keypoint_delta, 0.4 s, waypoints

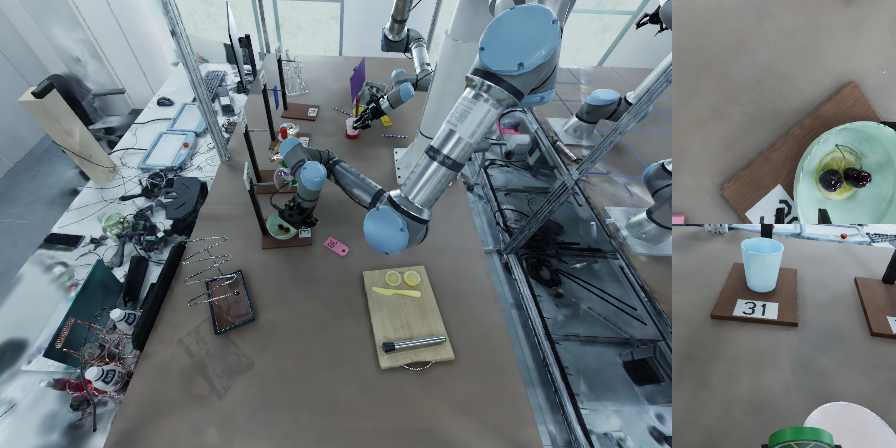R 123 903 1308, -72 68 11, 5 -11 99, 43. L -125 884 649, -24 96 12, -82 -27 50, 25. Camera 996, 2 80 59, 100 -2 0

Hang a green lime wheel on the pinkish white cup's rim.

R501507501499502485501499512 L500500500496499502504501497
